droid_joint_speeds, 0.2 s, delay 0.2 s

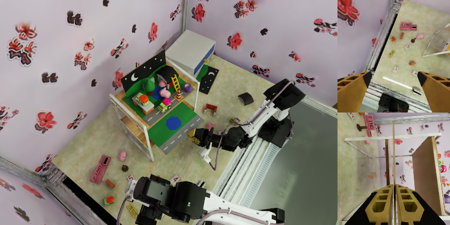R joints 69 109 44 67 48 -91, 282 69 179, 93 36 1, 0 -3 100, 3. L joints 19 68 81 -73 0 0, 251 395 271, 47 17 -86, 35 -94 0, 93. Camera 119 448 1024, 31 -42 -86, -81 -59 0

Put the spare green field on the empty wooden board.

[-0.01, 0.10, -0.01, 0.09, -0.01, 0.00, 1.00, 0.00, 0.00, 0.00, 0.00, 0.00, 0.00, 0.00]
